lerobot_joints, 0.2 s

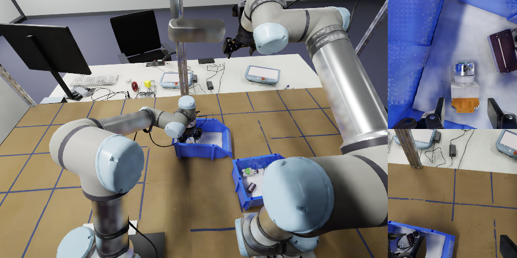R joints 90 -92 73 -101 -90 -6, 579 -243 547, 50 0 -87, 9 -99 5, 87. L joints -117 -116 -97 -54 91 -39, 505 -17 78, 5 1 -100, 22 -97 0, 53. Camera -125 -33 915, 66 -1 -75, -5 -100 -3
{"right_j1.pos": 90.1, "right_j2.pos": -92.4, "right_j3.pos": 73.1, "right_j4.pos": -101.2, "right_j5.pos": -90.3, "right_j6.pos": -5.6, "right_grip.pos": 100, "left_j1.pos": -116.5, "left_j2.pos": -116.5, "left_j3.pos": -97.2, "left_j4.pos": -54.4, "left_j5.pos": 91.2, "left_j6.pos": -38.6, "left_grip.pos": 60}

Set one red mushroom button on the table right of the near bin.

{"right_j1.pos": 90.1, "right_j2.pos": -92.4, "right_j3.pos": 73.1, "right_j4.pos": -101.2, "right_j5.pos": -90.3, "right_j6.pos": -5.6, "right_grip.pos": 100, "left_j1.pos": -116.6, "left_j2.pos": -114.6, "left_j3.pos": -95.6, "left_j4.pos": -57.7, "left_j5.pos": 91.2, "left_j6.pos": -38.6, "left_grip.pos": 61}
